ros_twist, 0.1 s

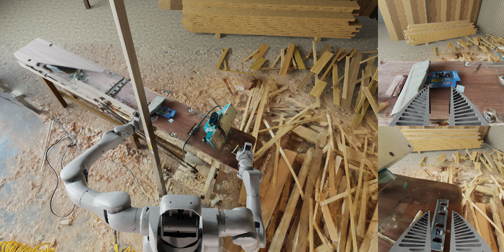R 552 -399 22, 73 -23 -65, -27 -96 4, 41. L 726 220 119, 76 -39 -53, -46 -89 0, 41. Camera -161 -19 1346, 55 0 -83, 2 -100 2

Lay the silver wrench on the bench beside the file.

right_twist: {linear: {x: 0.001, y: -0.004, z: 0.000}, angular: {x: 0.00, y: 0.00, z: 0.00}}
right_gripper: {position: 0.043}
left_twist: {linear: {x: 0.000, y: 0.000, z: 0.000}, angular: {x: 0.00, y: 0.00, z: 0.00}}
left_gripper: {position: 0.042}
